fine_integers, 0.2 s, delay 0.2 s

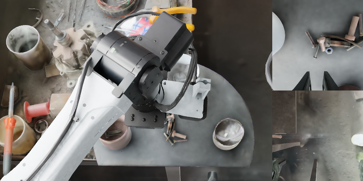R 277 -276 306, 47 0 -89, -2 -100 -1, 98. L 261 46 247, 15 -5 -99, -99 7 -15, 17. Camera 3 -8 905, 41 12 -91, 3 -99 -11
27708,-27602,30608,-30406,325,-7508,9819,26147,4594,24691,-20840,22417,-2077,1692

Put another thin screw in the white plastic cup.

27725,-27602,30628,-30400,334,-7522,9820,26405,4083,23472,-17802,24853,-936,1746
